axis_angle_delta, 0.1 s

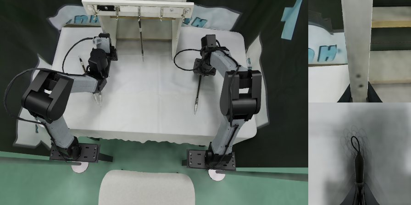R 424 -265 15, 22 -4 -97, -16 -99 0, 6. L 493 191 134, 99 2 -16, 2 -100 -1, 12. Camera -46 -47 871, 32 1 -95, 6 -100 1

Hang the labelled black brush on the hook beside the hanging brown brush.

right position: 0.2 0.0 1.6; rotation: 0.32 -0.95 0.00 0.7; gripper: 0.0
left position: 0.0 0.0 0.0; rotation: -0.29 0.04 -0.95 0.1; gripper: 0.5
